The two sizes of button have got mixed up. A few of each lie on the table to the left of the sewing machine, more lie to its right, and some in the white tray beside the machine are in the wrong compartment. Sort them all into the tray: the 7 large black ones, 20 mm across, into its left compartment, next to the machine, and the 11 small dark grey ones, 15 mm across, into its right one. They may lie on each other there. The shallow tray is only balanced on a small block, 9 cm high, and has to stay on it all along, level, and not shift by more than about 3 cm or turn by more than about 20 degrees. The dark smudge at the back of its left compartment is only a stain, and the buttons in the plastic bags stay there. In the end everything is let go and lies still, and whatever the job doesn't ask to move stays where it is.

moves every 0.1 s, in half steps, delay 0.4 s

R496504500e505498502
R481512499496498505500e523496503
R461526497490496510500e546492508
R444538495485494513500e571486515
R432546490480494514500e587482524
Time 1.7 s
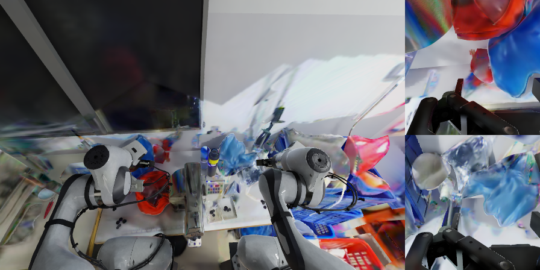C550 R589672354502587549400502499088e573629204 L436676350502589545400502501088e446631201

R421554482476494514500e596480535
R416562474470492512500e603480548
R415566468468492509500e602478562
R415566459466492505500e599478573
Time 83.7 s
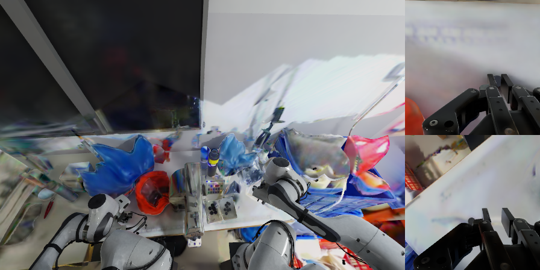C550 R601745334499599489417505555022e643653233 L399769308500600500401500485014e409655199

R518512508504508500500 L500486500
R506504503 L500472500
L500446500
L500430500
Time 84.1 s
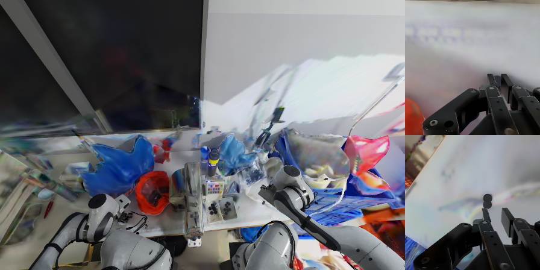C550 R613754339500600499428500569022e642655228 L399769308500600500401500485014e409654199

L499416503
L502412503
L501446502
L502482499
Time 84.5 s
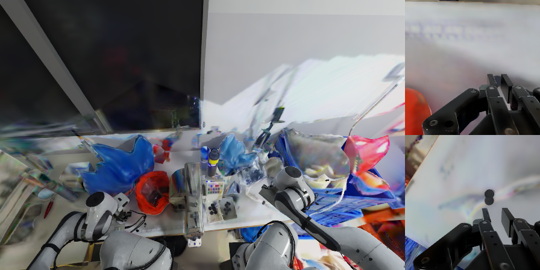C550 R613754340500600500428500570022e642656228 L398760308500600500401500485014e413653197

L503504501
hold
hold
hold
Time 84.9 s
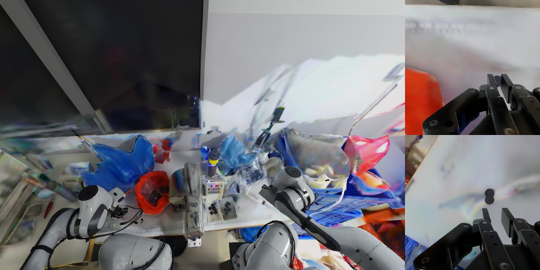C550 R613754340500600500428500569022e642655228 L399749308500600500401500485014e419652194

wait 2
R491534492 L515482503
R481570483 L531462506496500500490
R480574486 L551436505493500499490
R488554495 L559422510491500500490
R498528501 L571406513491500500490
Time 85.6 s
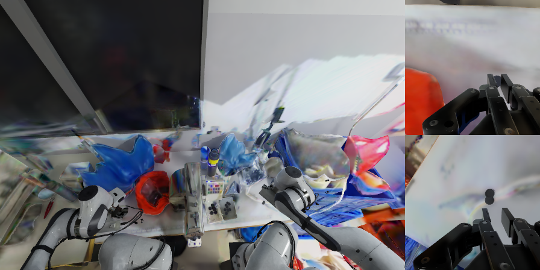C550 R613756339500600499428500569022e642656228 L399748309500600500401500485014e419653194

R498522501 L579400513490500499490e449502527
R499512503 L581394514490500499490e438492540
R499508503 L581394517490500499490
R499506503 L582394516488500500490
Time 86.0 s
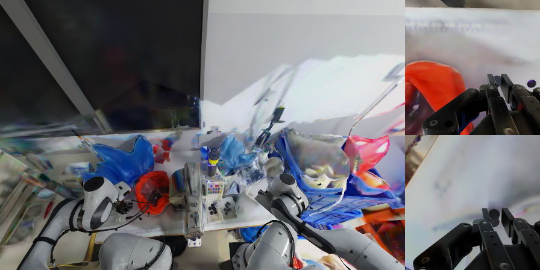C550 R610767336500600500428500569022e644657230 L411733311500600495401499485014e415653196

R501504502 L580396515488500500490
R501504502500500500478 L577396514488500500490
R500502504502500499478 L579396513488500500490
R499502503500500500482 L581396514488500500490
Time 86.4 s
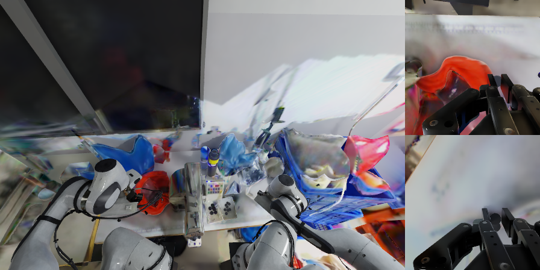C550 R610769336500600500428500569022e645658231 L428712315500599489401499485014e406648205

R498502501500500500486 L582396516488500500490
R500502500500500500486 L587404515490498499490
R500502500500500500486 L593412514493498499490
L605428512
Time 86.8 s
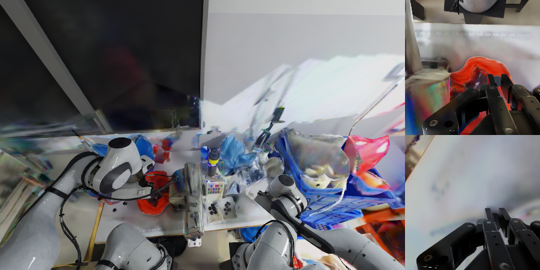C550 R610769337500600500428500569014e645658231 L444690318500598482401498486014e403635219

L614438511496500500490
R501488502 L621458512
R501474502 L625470514500500500490
R509446508 L629486510
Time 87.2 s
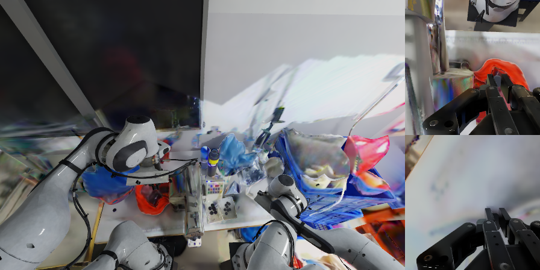C550 R610769337500600500428500569014e645658231 L464672321500598478401497485014e408621233

R516426512 L630494507504500500490
R520414514 L629500510504500500490
R517412513 L629500510506500499490
R508446507 L629502510504498500490
